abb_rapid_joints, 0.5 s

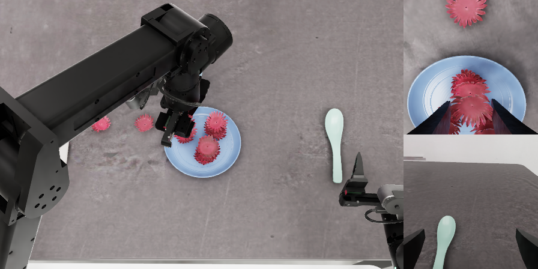R joints -2 1 1 -12 1 -2, 236 -314 113, 97 -6 -22, -5 -100 5, 88. L joints -41 127 111 -74 2 -111, 326 21 65, -2 -3 -100, 95 -32 -1, 39. Camera -5 6 730, 42 -2 -91, 0 -100 2
T_ROB_R: MoveAbsJ [-2.1,0.9,0.6,-11.6,1.3,-2.0], vmax, fine, tool0;
T_ROB_R: g_MoveTo 87.8;
T_ROB_L: MoveAbsJ [-41.0,126.9,110.7,-73.8,1.6,-111.0], vmax, fine, tool0;
T_ROB_L: g_MoveTo 38.6;

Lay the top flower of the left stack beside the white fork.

T_ROB_L: MoveAbsJ [-41.0,126.7,114.1,-77.6,1.6,-111.0], vmax, fine, tool0;
T_ROB_L: g_MoveTo 31.1;
